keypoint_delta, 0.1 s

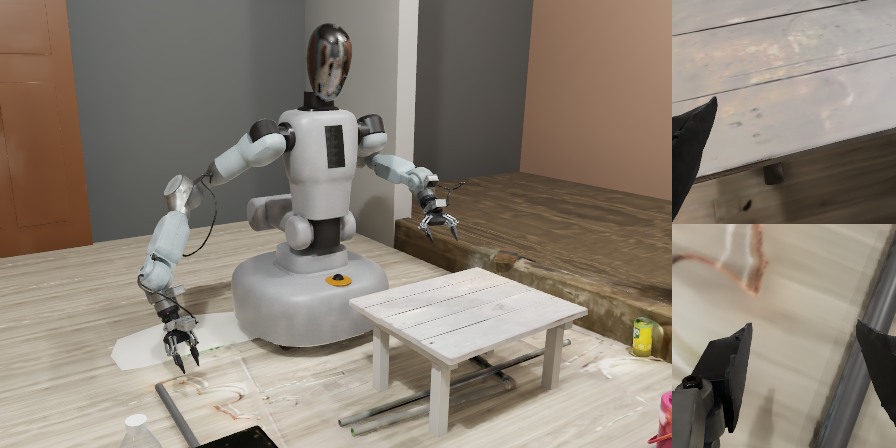R -438 884 1618, 39 86 -33, -60 -4 -80, 52. L 389 611 2028, 23 62 -76, -96 -1 -29, 92. Camera 1014, 0 26 97, 100 0 0

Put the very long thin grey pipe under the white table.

R451527508497501482470503495
